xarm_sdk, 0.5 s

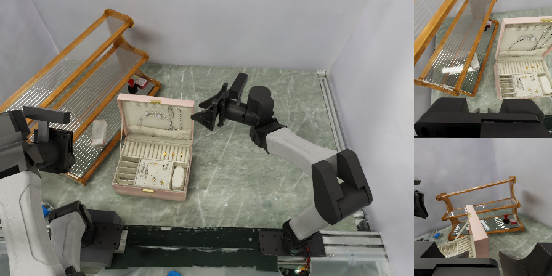R 336 -4 215, 36 93 -7, 90 -37 -24, 59. L 147 326 239, 62 -11 -77, -16 -99 1, 16. Camera -183 -2 922, 52 -3 -85, 1 -100 4
right.set_servo_cartesian([336.3, -4.4, 215.4, -106.6, -75.4, -5.3])
right.set_gripper_position(676)
left.set_servo_cartesian([146.5, 326.1, 239.0, 179.6, -39.3, -9.0])
left.set_gripper_position(184)

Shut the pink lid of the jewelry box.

right.set_servo_cartesian([344.0, 15.2, 219.2, -107.4, -77.0, -3.1])
right.set_gripper_position(671)
left.set_servo_cartesian([146.6, 326.2, 239.1, 179.6, -39.4, -9.1])
left.set_gripper_position(187)
